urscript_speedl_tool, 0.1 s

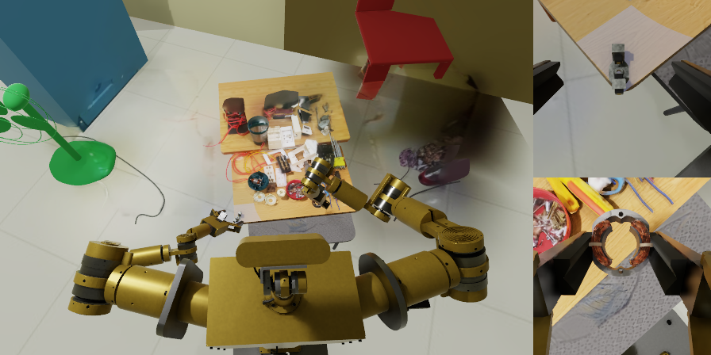R 202 1275 601, 21 94 27, 79 0 -61, 46. L -187 1346 557, 34 78 53, 83 0 -55, 90. Camera 1404, -2 87 50, 100 2 0

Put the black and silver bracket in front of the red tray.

speedl(in_tool([0.000, 0.000, 0.000, 0.00, 0.00, 0.00]), a=5) # right
rq_move(154) # right
speedl(in_tool([-0.030, 0.013, 0.046, 0.04, 0.02, -0.04]), a=5) # left
rq_move(35) # left
